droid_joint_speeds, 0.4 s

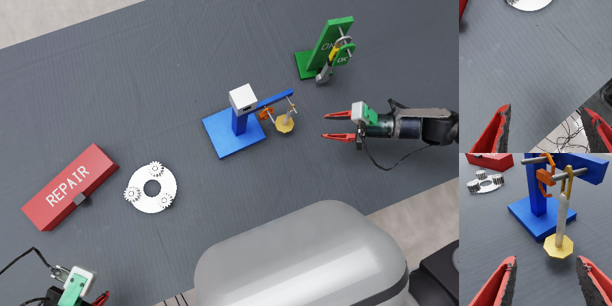R joints 2 93 -52 -80 10 51, 333 -283 154, 49 78 -40, 83 -55 -5, 42. L joints -35 75 -20 10 64 -10, 195 344 204, 26 -27 -93, -72 -70 1, 53. Camera 204 34 919, 21 -9 -97, -39 -92 0

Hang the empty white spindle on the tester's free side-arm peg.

[0.39, -0.52, 1.01, 1.51, -1.54, -0.96, 0.57, 0.00, 0.00, 0.00, 0.00, 0.00, 0.00, 0.46]
